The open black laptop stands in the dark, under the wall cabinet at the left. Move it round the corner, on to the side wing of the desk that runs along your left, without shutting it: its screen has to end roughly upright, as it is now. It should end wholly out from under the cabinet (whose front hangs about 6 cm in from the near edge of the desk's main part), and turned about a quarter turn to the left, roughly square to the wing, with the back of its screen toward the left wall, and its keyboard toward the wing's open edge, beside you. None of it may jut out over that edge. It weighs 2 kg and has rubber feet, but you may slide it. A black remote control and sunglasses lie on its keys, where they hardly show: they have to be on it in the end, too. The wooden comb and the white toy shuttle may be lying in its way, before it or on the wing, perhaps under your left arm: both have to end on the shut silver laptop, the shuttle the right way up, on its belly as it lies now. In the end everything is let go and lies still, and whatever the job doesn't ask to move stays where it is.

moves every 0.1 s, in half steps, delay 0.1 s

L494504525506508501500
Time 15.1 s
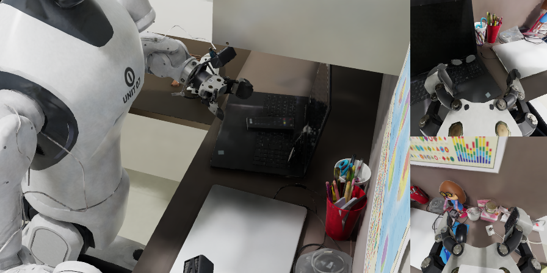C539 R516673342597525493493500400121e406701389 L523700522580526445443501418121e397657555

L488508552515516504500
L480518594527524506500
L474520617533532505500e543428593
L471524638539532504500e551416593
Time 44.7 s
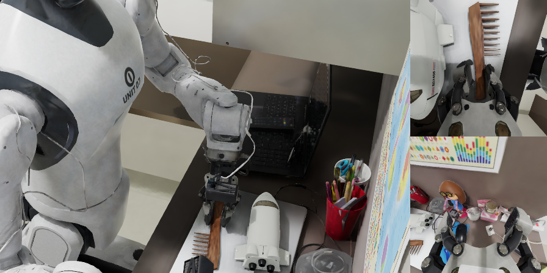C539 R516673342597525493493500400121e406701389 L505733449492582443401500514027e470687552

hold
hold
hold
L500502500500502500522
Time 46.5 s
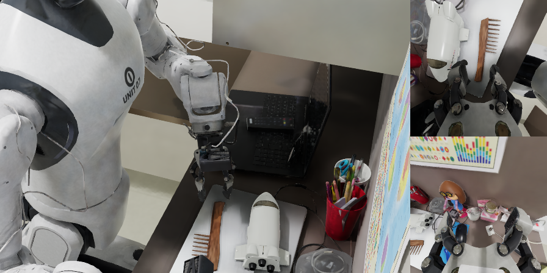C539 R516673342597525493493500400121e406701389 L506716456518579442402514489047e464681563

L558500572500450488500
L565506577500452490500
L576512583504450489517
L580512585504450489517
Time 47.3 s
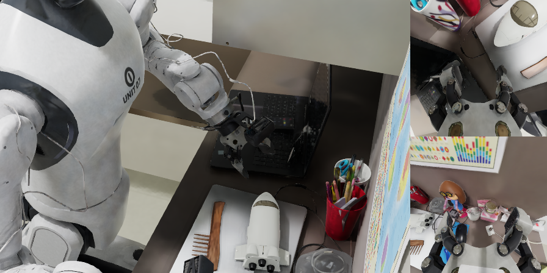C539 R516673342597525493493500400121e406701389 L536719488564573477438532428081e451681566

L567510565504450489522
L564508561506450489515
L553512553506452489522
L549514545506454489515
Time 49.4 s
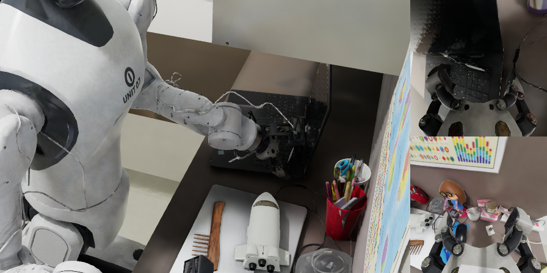C539 R516673342597525493493500400121e406701389 L556732509573563527494546411119e450695542

L498514502
L500510500
L498510500
L498512500
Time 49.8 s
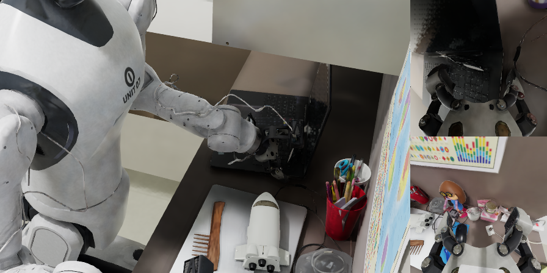C539 R516673342597525493493500400121e406701389 L556734510573563527494546411119e448695541

L498514500
L500512498e492504487
L498514498e492504485
L500500500500500500500
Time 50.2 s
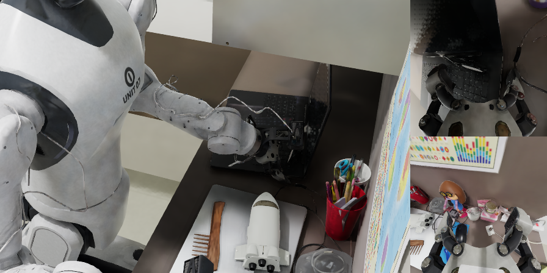C539 R516673342597525493493500400121e406701389 L557735509574562527495545411119e448695540

L500500500
L500500500
hold
hold
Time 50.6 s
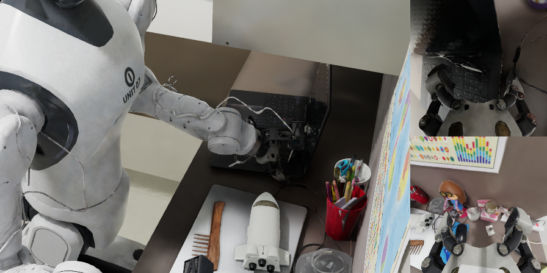C539 R516673342597525493493500400121e406701389 L557735510574562527494546411119e447695540

L497500505
L493502509498498502500
L494502515
L498502516
L501500518
L501498518502498500500
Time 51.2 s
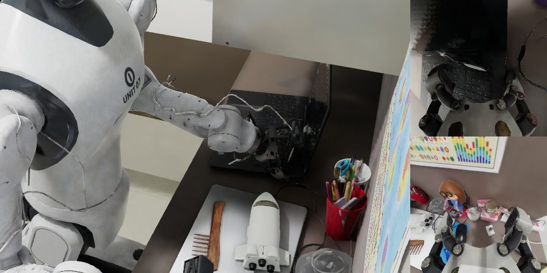C539 R516673342597525493493500400121e406701389 L557735512573563527495545411120e447695541

L503496518504496499500
L503496520
L506494525
L507492531504494497500
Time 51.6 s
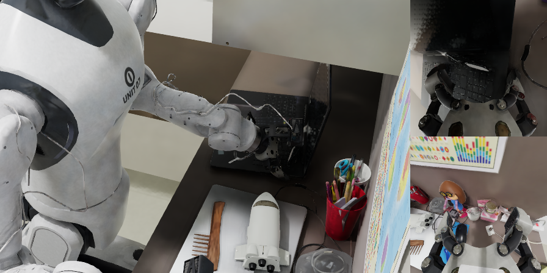C539 R516673342597525493493500400121e406701389 L557735513572563527495545411121e446695541

L510490537504494497500e496500501
L512490537504494497500
L512490537502494498500
L513490534502494498500
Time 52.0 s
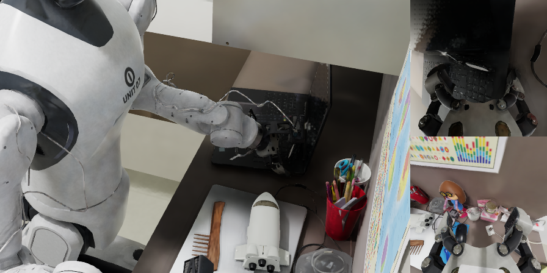C539 R516673342597525493493500400121e406701389 L557735517572563529496545411121e446694542

L514488540503494495500
L515488542503494495500
L515490544504494497500
L517490544504494497500
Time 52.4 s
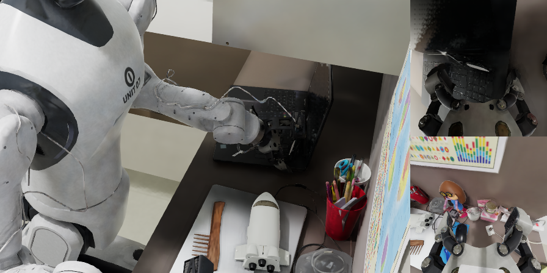C539 R516673342597525493493500400121e406701389 L559735521571564531498545411121e446694543

L517490546503494495500
L517490546503494495500
L515490546504494497500
L515490546504494497500
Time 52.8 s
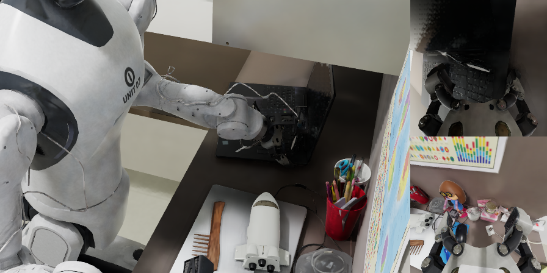C539 R516673342597525493493500400121e406701389 L561735527570563532500545411121e447694544

L515488546503494495500
L516488548503494495500
L513490547504494497500
L513490547504494497500
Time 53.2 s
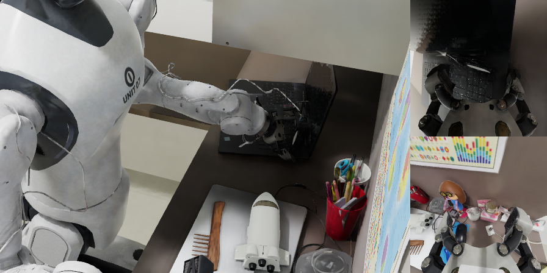C539 R516673342597525493493500400121e406701389 L562735533570563534502545411121e447693546

L513490547504494497500
L513490547504494497500
L514488548503494495500
L514488548503494495500
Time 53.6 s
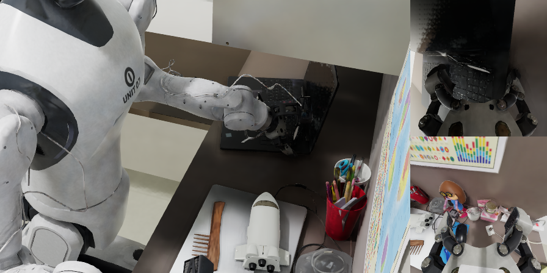C539 R516673342597525493493500400121e406701389 L564735538569563535503545411121e448692548

L512488549504494497500
L511490547504494497500
L512490549504494497500e500500502
L511490547504494497500
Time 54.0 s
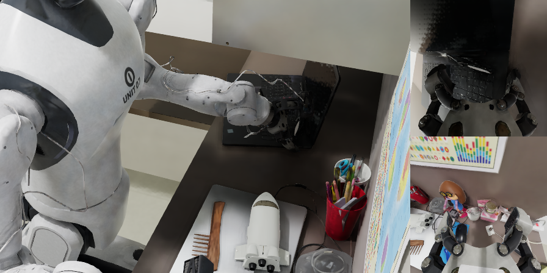C539 R516673342597525493493500400121e406701389 L565735544569563536505546411121e448692549

L509490547502492498500
L511490545502494498500
L512488549504494497500
L510488551506492497500
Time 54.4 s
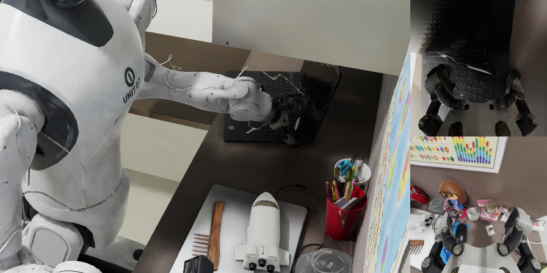C539 R516673342597525493493500400121e406701389 L566735549567564537507545411121e448692549

L510488549503494495500
L511490547503494495500
L509488547504494497500
L507488543504494497500
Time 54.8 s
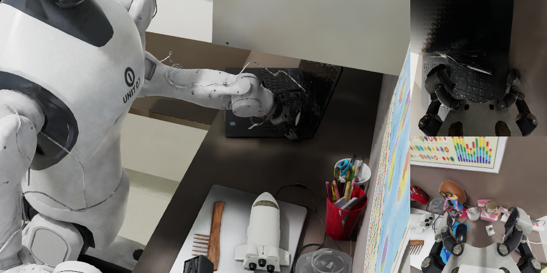C539 R516673342597525493493500400121e406701389 L567735555567563538508545411121e449691551

L508488539504494497500
L507488535504494497500
L506494513502498498500
L507498493500502498500
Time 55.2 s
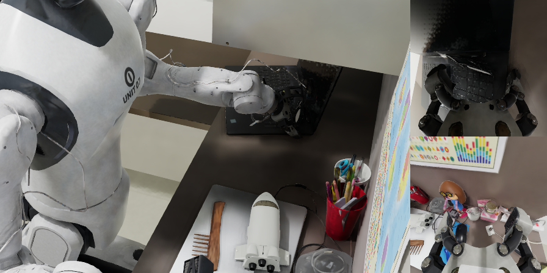C539 R516673342597525493493500400121e406701389 L568735558566563540510545411121e449691551

L507498493
L505498493
L503498495
L501498496
